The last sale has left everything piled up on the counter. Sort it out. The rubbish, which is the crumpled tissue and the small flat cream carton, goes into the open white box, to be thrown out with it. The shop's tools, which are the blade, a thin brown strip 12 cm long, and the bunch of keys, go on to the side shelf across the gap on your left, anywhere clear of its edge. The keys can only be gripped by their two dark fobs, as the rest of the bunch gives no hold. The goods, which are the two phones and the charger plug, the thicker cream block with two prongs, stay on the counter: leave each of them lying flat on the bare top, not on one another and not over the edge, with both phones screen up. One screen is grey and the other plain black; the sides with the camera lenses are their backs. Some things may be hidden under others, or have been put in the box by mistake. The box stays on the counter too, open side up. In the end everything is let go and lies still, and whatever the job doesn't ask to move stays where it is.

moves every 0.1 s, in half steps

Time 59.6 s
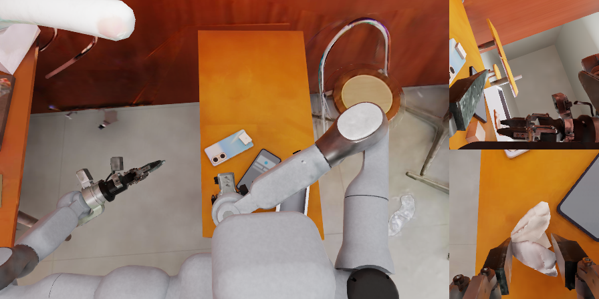C568 R495801335494592539599499516040e577700345 L451775354588486545502406466086e372720262

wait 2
R518480503500496500500
R538462505500492500500
R572462512502484501500
R597472515500476503500
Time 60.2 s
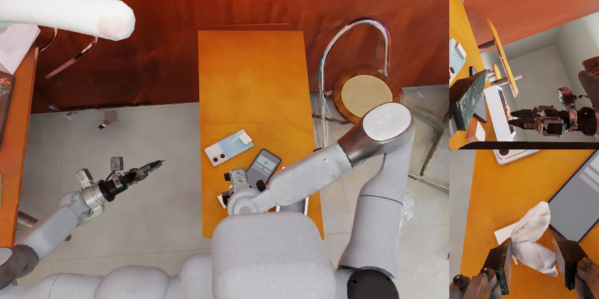C568 R505795336490592538596500527040e591695340 L451775354588486545502406466086e372720262

R619486516500476500500
R623494517500478500500e664456401
R624502512498478499500e659466378
R627504515500478497500
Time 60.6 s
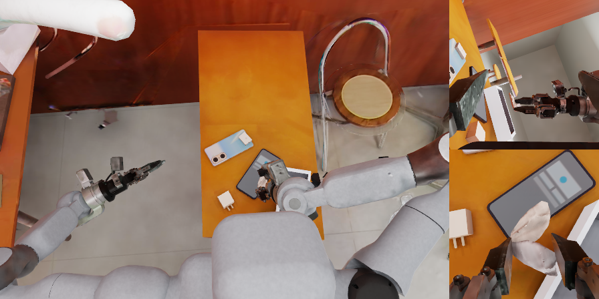C568 R528794340482592536589499546040e623689319 L451775354588486545502406466086e372720262

R623514514498480499500
R621524513499482502500
R587556508497490500500
R554584504497500500500e512510479
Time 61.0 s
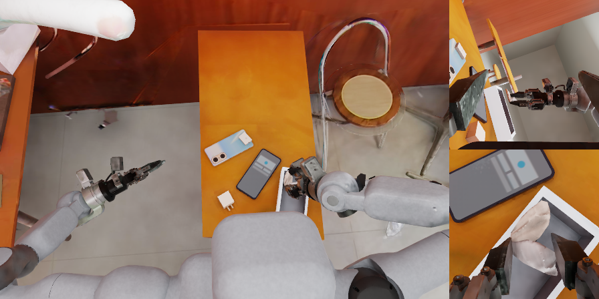C568 R547801343478591534582499557040e643694295 L451775354588486545502406466086e372720262

R523582495e487494525
R514566490
R505542493
R503528492
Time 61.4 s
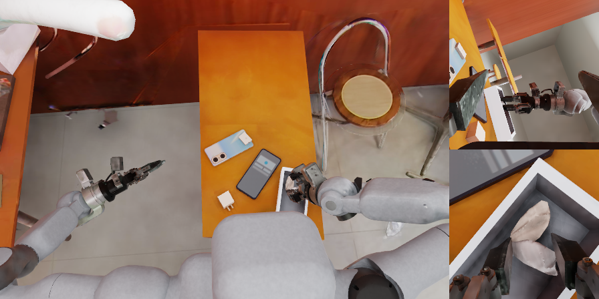C568 R549812343478592533582499557040e641694299 L451775354588486545502406466086e372720262

R501514496497500500514
R500508497497498500508
R498504499500498500505
hold
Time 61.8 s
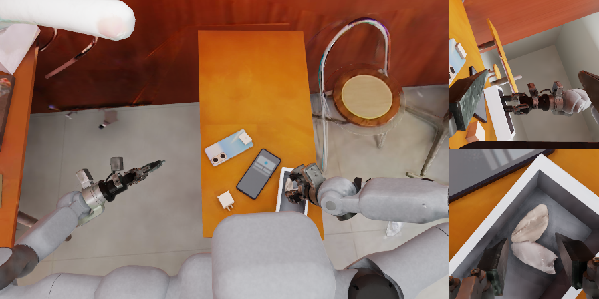C568 R549813343478592533582499558048e640694300 L451775354588486545502406466086e372720262

hold
R501502496
hold
Re497494505
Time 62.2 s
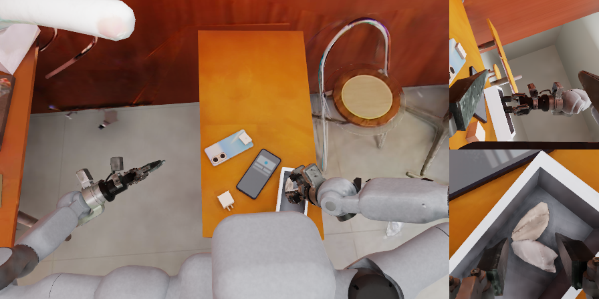C568 R549813342478592533582499558048e640694300 L451775354588486545502406466086e372720262

Re497494505
hold
hold
hold
R499468502
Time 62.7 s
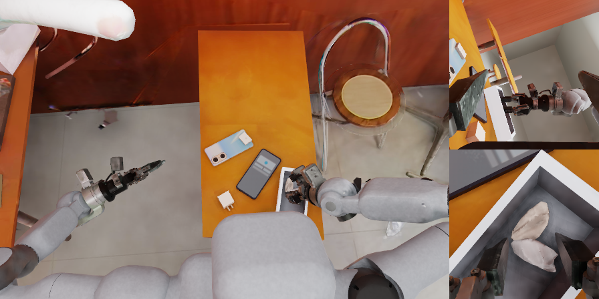C568 R549812342478592532582499558048e640692300 L451775354588486545502406466086e372720262

R499438502
R481414530
R463406555e473436520
R442430589507496500500e437422571
